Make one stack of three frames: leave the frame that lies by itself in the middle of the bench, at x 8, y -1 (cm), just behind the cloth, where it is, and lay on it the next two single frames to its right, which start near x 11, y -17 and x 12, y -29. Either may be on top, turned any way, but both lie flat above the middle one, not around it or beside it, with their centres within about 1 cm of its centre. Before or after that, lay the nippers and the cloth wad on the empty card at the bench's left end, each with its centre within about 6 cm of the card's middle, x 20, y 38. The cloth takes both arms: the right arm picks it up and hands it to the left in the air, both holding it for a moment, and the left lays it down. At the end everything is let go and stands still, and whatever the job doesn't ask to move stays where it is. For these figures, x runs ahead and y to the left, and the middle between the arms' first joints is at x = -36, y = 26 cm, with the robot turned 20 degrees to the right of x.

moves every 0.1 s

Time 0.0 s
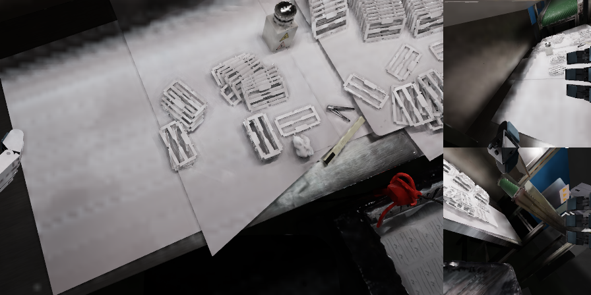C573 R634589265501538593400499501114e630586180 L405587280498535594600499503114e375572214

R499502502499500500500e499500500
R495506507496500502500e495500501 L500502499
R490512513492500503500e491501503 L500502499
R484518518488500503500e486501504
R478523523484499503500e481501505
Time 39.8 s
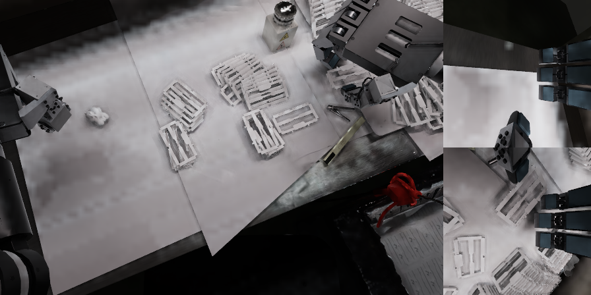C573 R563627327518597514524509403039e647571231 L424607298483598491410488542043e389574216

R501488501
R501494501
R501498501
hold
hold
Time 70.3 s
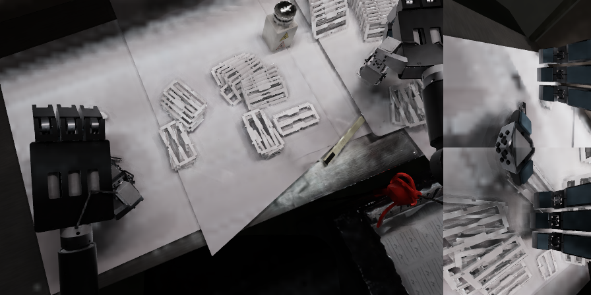C573 R586632334512599490429501430027e624580219 L441629288455586525441451564043e398582195

R488500493 L490501509
R488500493 L489501509
R488500493 L488500509
R488500493 L489500508
R493501496 L490501508
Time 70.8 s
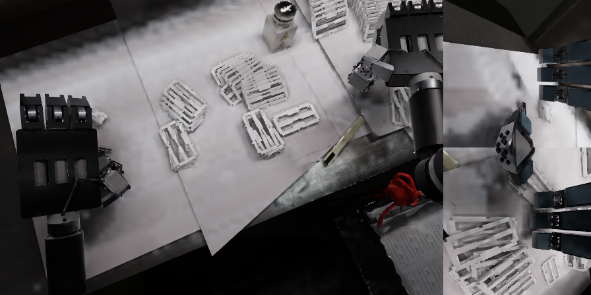C573 R580632331511599490429501430027e620581218 L436629292456586525441451564043e394581198

R498501499 L490501509
L489500509
L489500508
L494501505
R500496500 L498500502
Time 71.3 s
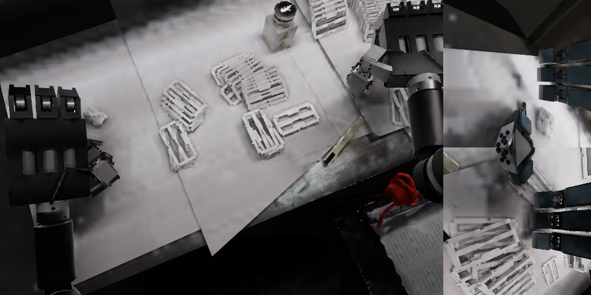C573 R580632330512599490429501430027e620581218 L431629296455586525441451564043e392580199

R500492500
R500494500
R500496500 L500497500
R500497500 L500494500
R500497500 L500493500
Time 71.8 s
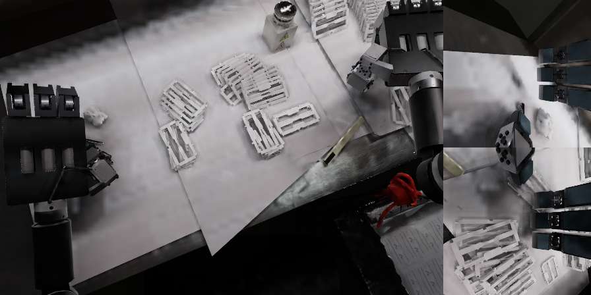C573 R579630330512599489429501430027e620581217 L431628296455586525441451564043e391579200

R500498500 L500493500
R500498500 L500494500
R500498500 L500495500
R500498500 L499495500
L499496500
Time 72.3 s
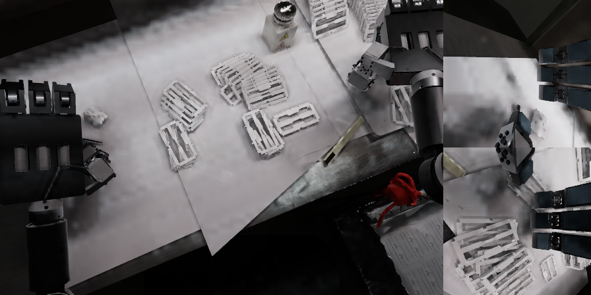C573 R579629330512599489429501430027e620581217 L431625296455586525441451564043e389579200

R501499500 L500497500
R500498500 L500496500
L500496500
R500499500 L500497500
L500498500
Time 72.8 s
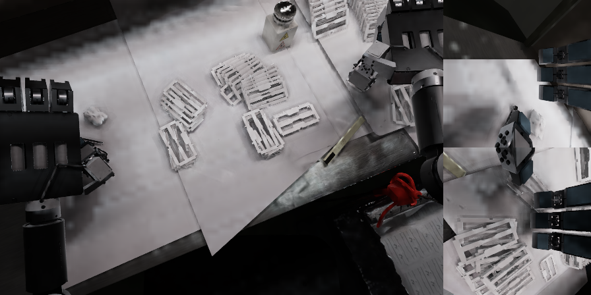C573 R579628330512599489429501430027e621581217 L431623296455586525441451564043e388579200

R500499500 L500498500
L500497500
R500499501 L499497500
R500499500 L499498500
R500498500 L500498500
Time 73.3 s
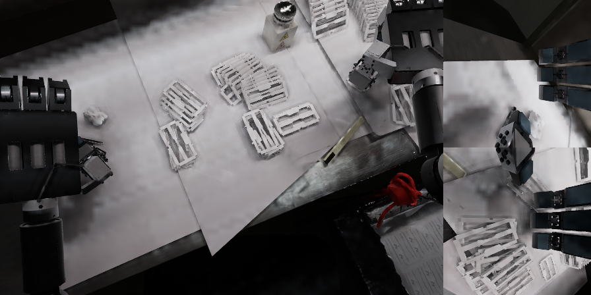C573 R579628330512599489429501430027e621581217 L431622296455586525441451564043e387578200

L500497500
L500497500
R500499500 L500498500
L500498500
hold
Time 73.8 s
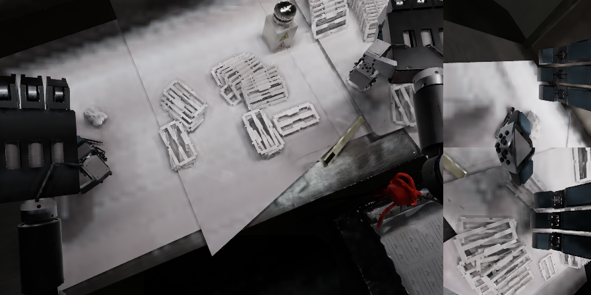C573 R579628330512599489429501430027e621581217 L431621296455586525441451564043e386578200

hold
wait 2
R501500501500498500508 L496496496
R501500501500496500508 L493493493
R501500501500495499500 L491492493
R500500501500495500500 L491492493
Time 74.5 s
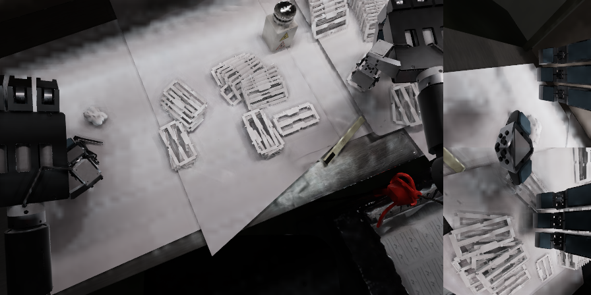C573 R580628330513599490432501426034e624581217 L429618293455586525441451564043e382577199

R501500501500495500500 L491491492
R501501501500495500500 L491491492
R501500502500495500500 L492492493
R501500502500495500500 L491492494
R501500501501495500500 L490492495
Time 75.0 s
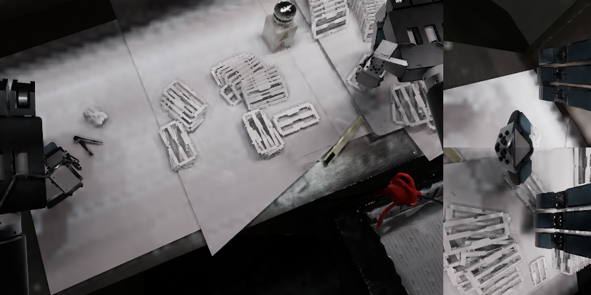C573 R580628331513599491438501421034e629581218 L424613290455586525441451564043e376574198

R501500501501495500500 L490492496
R501500501500494500500 L490491496
R500500501500494500500 L490491495
R500501501500495500500 L490491495
R500500501500496499500 L491493496
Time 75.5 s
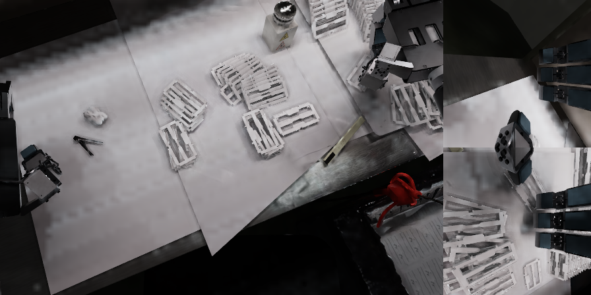C573 R581628332514599492446501416034e635580218 L419609287455586525441451564043e370571198

R502500503501491499500 L495496498
R502501504501485500500
R504501505501483500500
R504500504501483500500
R504500504501483499500
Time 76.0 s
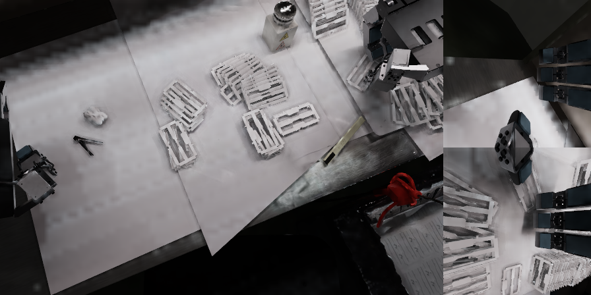C573 R581628333516599499471503404034e647576222 L418608287455586525441451564043e369570198

R504500505501484499500
R503500505501484500500
R503500505501483500500
R502504503501490499500
R501508501
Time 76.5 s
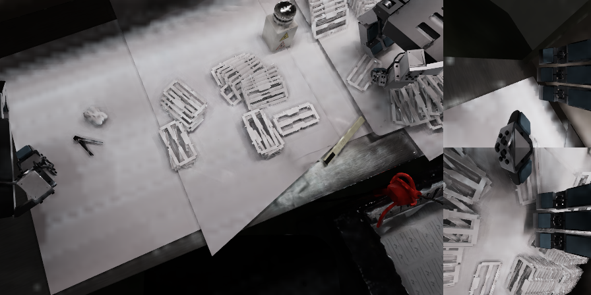C573 R583629336517598504493505400035e652572227 L418608287455586525441451564043e369570198

R499507498
R498503498
R500502500
R497503497500508501500
R494502494500515501500
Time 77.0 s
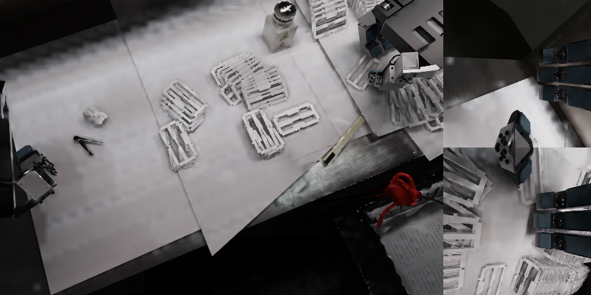C573 R583631336516599503485505401034e647575224 L418608287455586525441451564043e369570198

R492502492499517501500
R492502492499516500500
R493501494500511500500
R494501494500509501500
R494501495500510500500
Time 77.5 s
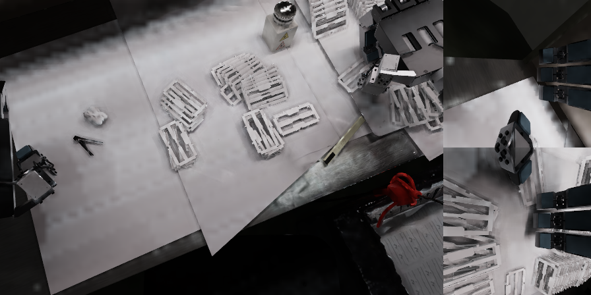C573 R580631333516599499462505408034e631582213 L418608287455586525441451564043e369570198

R494501495499511500500
R495500496500507500500
R495500496500506500500
R496500496500507500500
R496500497500507500500
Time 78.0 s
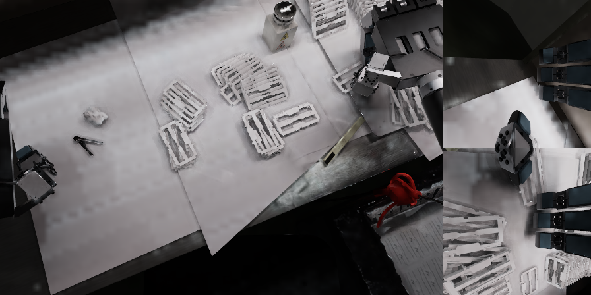C573 R578631331516599496448505415034e614583206 L418608287455586525441451564043e369570198

R496501497500506499500
R497500498500505499500
R498499499500504500500
R498499499500504500500
R498500498500504500500
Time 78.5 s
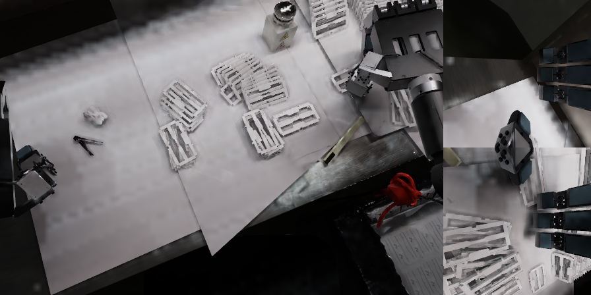C573 R577631331516599494440505420034e608582206 L418608287455586525441451564043e369570198

R498500498500504500500
R498500499500504499500
R498500499500504499500
R498499499501504500500
R498499498500504500500
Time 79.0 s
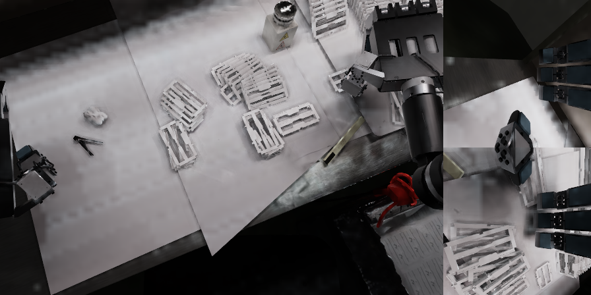C573 R576631330515599493434505425034e605581206 L418608287455586525441451564043e369570198

R498500498500504500500
R497500499
R500499500
R500498500
hold
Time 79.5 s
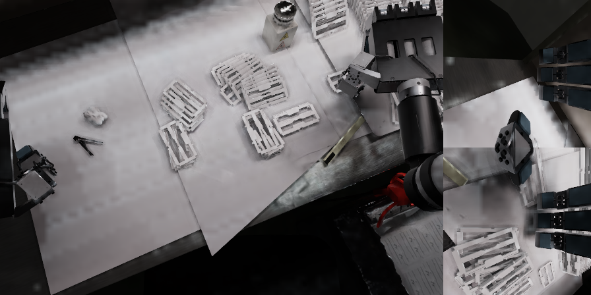C573 R575631329515599493432505427034e603581206 L418608287455586525441451564043e369570198

hold
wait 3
R498500499499505499500
R497500498497510498500
R496500497496512497500
R495499497495512497500
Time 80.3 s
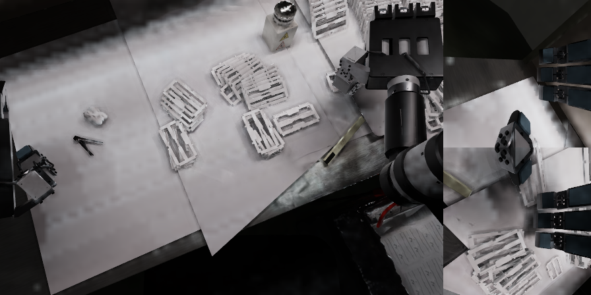C573 R575631328517598486422504437034e596578209 L418608287455586525441451564043e369570198

R496498499497507498500
R497499499
R500494500
R500489500
R499488500
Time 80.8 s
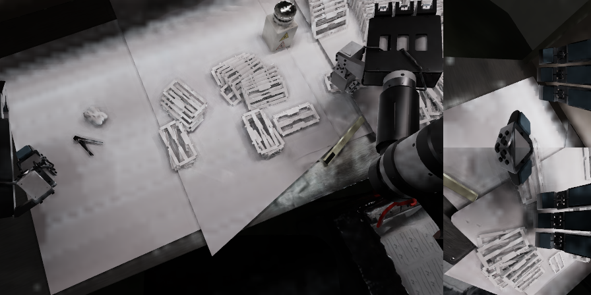C573 R574629327518597483420505440034e593576210 L418608287455586525441451564043e369570198

R499489500
R497495500500492500524
R494499500501484500524
R493501499501482501507
R495501499501482501500
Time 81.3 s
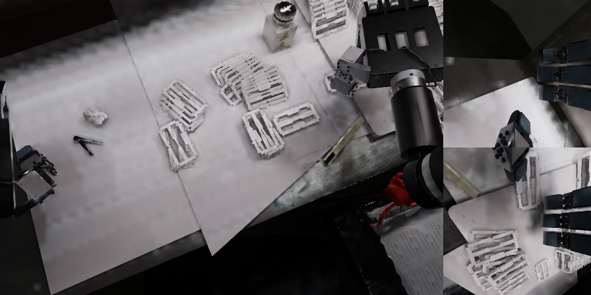C573 R571627327521597488435505424058e599579205 L418608287455586525441451564043e369570198

R494500499501482501500
R494500499501483501500
R493499500501483502500
R494500500501482502500
R496501499501482501500
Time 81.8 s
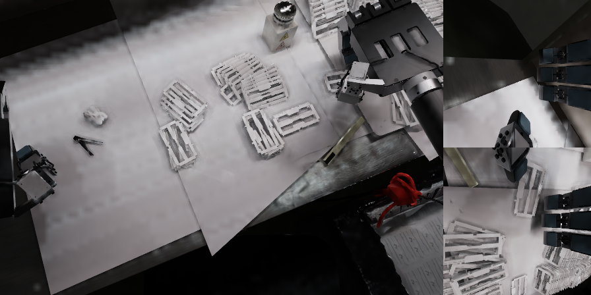C573 R568628326522597496463505407058e622583209 L418608287455586525441451564043e369570198

R497499501501482500500
R498500501501483500500
R499499502501484500500
R499498502501489500500
R500499502501491499500
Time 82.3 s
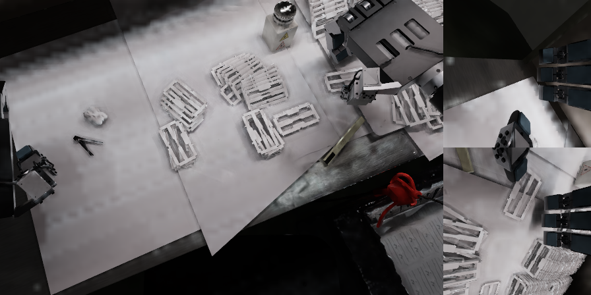C573 R565626327522598505490507401058e645576223 L418608287455586525441451564043e369570198

R498499501501489499500
R498498502501489500500
R501498502501494500500
R499499501501494500500
R498499500500492500500
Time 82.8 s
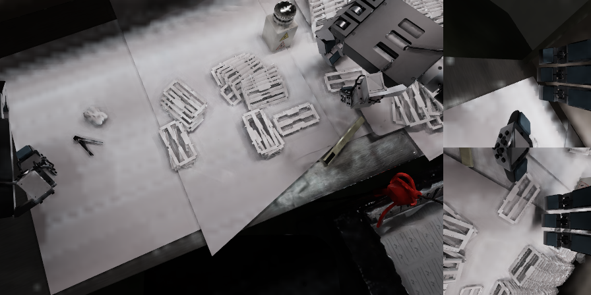C573 R563626326520597509506508401058e651570231 L418608287455586525441451564043e369570198

R498498501501492500500
R499499502501493500500
R498500501501494500500
R498498501501494500500
R498499500500494500500
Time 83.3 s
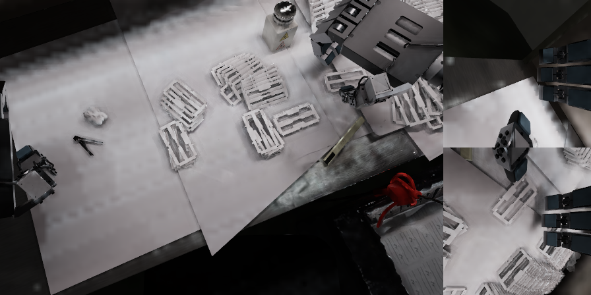C573 R562626326519597512518509402058e654565237 L418608287455586525441451564043e369570198

R498499501501493499500
R498499501501493499500
R498499501501493500500e495501502
R499499501500495500500e494505497
R501500500
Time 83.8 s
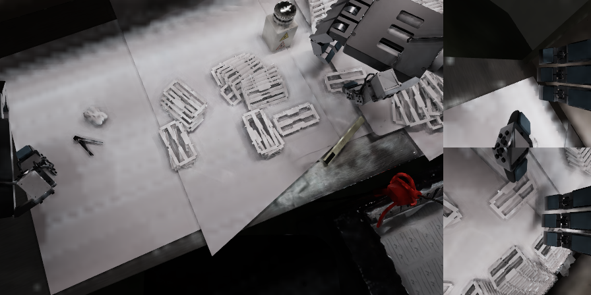C573 R563626328518597514527509404058e653564239 L418608287455586525441451564043e369570198

R500498500
R499498500
hold
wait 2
R501506499501503499500
R502511498501506498500
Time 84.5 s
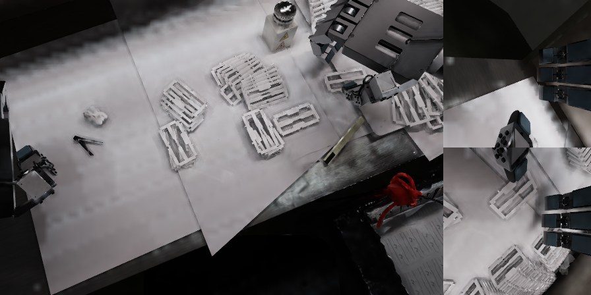C573 R563627327520597515525510404058e652565238 L418608287455586525441451564043e369570198

R501511496500505499500
R499510498
R499510499
R500510500
R500507499e492507494
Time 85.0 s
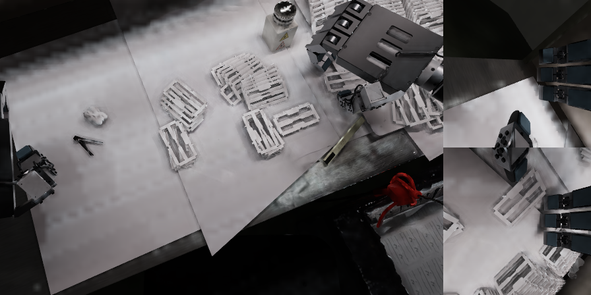C573 R563632326521597515522510403058e650568235 L418608287455586525441451564043e369570198

R499504499e494506494
R500503499
hold
R500500500500500500482
R500500500500500500482
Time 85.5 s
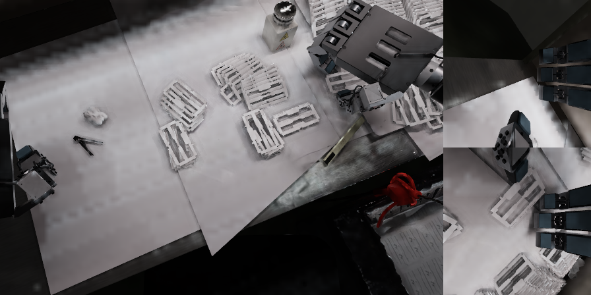C573 R563632326521597515522510403040e648569234 L418608287455586525441451564043e369570198

hold
hold
hold
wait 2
R500494500
R500488500
